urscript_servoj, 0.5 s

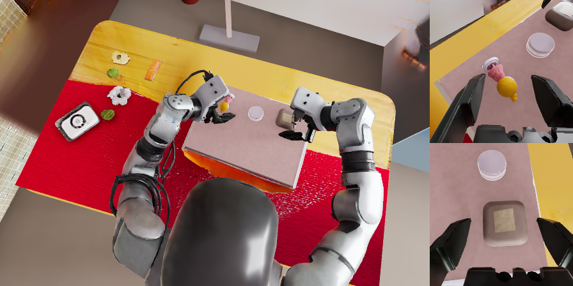R joints -82 -39 41 43 16 20 80, 372 -75 129, 6 64 -77, 99 -13 -3, 82. L joints -52 35 -6 -14 -11 76 -47, 360 87 134, 53 -59 -61, -73 -68 3, 57. Camera 57 20 787, 29 10 -95, 30 -95 -1
servoj([-1.4304, -0.6827, 0.7224, 0.7449, 0.2734, 0.3479, 1.3997]) # right
rq_move(0) # right
servoj([-0.9018, 0.6108, -0.0985, -0.2417, -0.1928, 1.3260, -0.8246]) # left
rq_move(79) # left

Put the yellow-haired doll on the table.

servoj([-1.4477, -0.6847, 0.7120, 0.7379, 0.2815, 0.3552, 1.3968]) # right
servoj([-0.8999, 0.6123, -0.1006, -0.2344, -0.1862, 1.3203, -0.8251]) # left
rq_move(81) # left
